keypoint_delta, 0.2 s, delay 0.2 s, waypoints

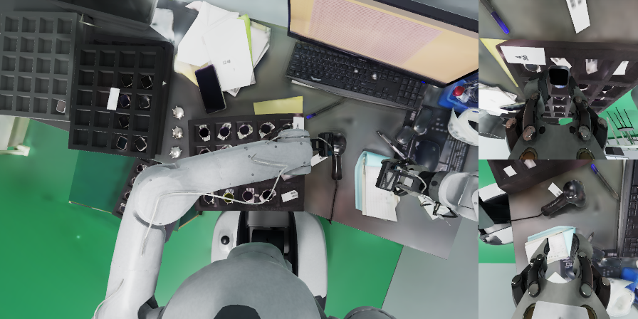R 281 845 -40, -55 82 17, 30 0 95, 42. L 23 913 23, -1 100 5, 4 5 -100, 34. Camera 991, -15 99 -1, 99 15 0

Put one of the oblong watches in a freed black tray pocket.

R499500499501502497503502505 L490535500500500505500500495
